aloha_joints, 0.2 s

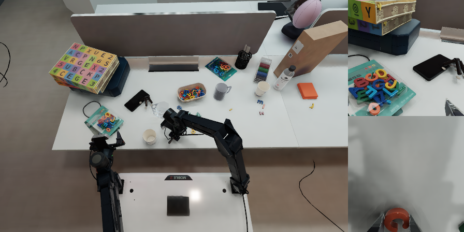R joints 48 118 85 -49 1 -7, 275 -3 14, 6 9 -99, 82 -58 -1, 22. L joints 17 2 1 -5 11 -2, 239 340 147, 99 10 -13, 11 -99 7, 88. Camera -104 -2 983, 46 2 -89, 0 -100 -2
[0.300, 0.039, 0.023, -0.086, 0.191, -0.041, 1.00, 0.834, 2.064, 1.475, -0.858, 0.012, -0.125, 0.25]

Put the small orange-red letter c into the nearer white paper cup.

[0.300, 0.039, 0.023, -0.086, 0.191, -0.041, 1.00, 0.842, 2.036, 1.535, -0.944, 0.014, -0.116, 0.00]
